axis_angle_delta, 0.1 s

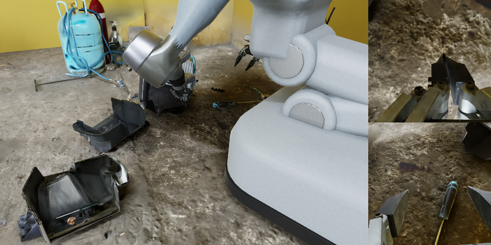R 310 -309 214, 13 72 -68, 98 -18 0, 70. L 343 43 128, 3 -41 -91, -100 -7 0, 4. Camera -345 839 690, 57 -64 -52, -75 -66 0

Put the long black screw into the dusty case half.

right position: 0.0 0.0 0.0; gripper: 7.0
left position: -1.0 6.3 1.4; rotation: -0.13 -0.01 0.99 8.6; gripper: 0.0
